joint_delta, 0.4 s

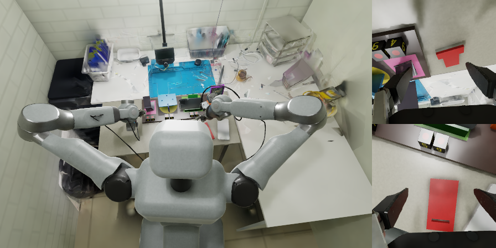R joints -117 -50 73 115 143 -31 30, 454 -101 68, 24 18 -95, 47 -88 -5, 99. L joints 107 35 -56 -122 39 -7 48, 489 300 72, 55 12 -82, -10 99 8, 81. Camera -187 -14 1140, 50 1 -87, 4 -100 1

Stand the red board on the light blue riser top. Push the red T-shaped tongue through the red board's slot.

R520463472515577544559501 L529516466627323427502499
